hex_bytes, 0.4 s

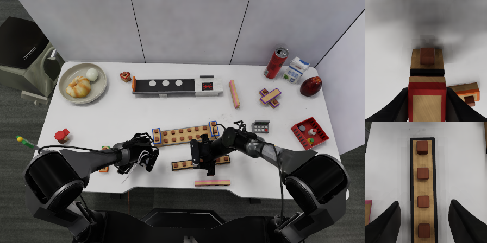R 41 807 215, -49 87 -6, -13 -1 99, 44. L -222 807 233, -47 87 16, -33 0 -94, 31. Camera 859, -1 91 42, 100 1 0

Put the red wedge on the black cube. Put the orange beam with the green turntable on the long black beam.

8008008008008008008BA7E87F07DA8177F07EAFFF
